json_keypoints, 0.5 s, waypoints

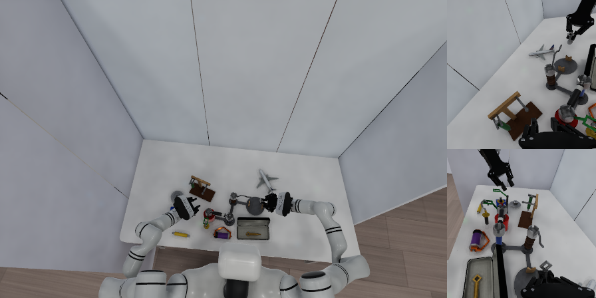R 365 -155 134, 28 65 -71, 96 -24 16, 10. L 343 168 169, 52 -43 -74, -82 -48 -30, 30. Camera 27 21 1349, 46 1 -89, 1 -100 -1
{"right": {"points": [331.1, -232.5, 219.2, 350.9, -151.3, 131.8, 379.5, -158.5, 136.7]}, "left": {"points": [280.9, 219.6, 258.2, 322.6, 156.3, 161.8, 363.8, 180.3, 176.8]}}

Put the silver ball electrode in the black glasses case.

{"right": {"points": [330.8, -234.1, 219.0, 358.2, -160.8, 127.5, 370.6, -152.0, 140.4]}, "left": {"points": [266.9, 147.0, 277.4, 289.5, 109.2, 163.0, 335.9, 117.8, 180.3]}}
